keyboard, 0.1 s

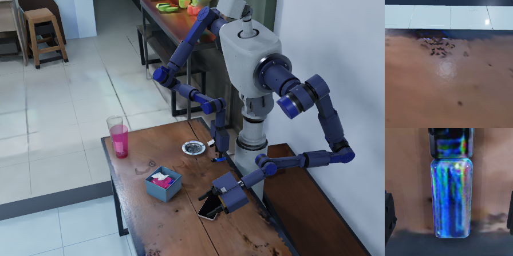R 130 1258 1623, 0 100 0, -29 -1 96, 45. L 51 1134 1135, -87 38 -31, -34 0 94, 82. Camera 1305, 0 56 83, 100 0 0

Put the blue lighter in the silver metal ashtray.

R> f4
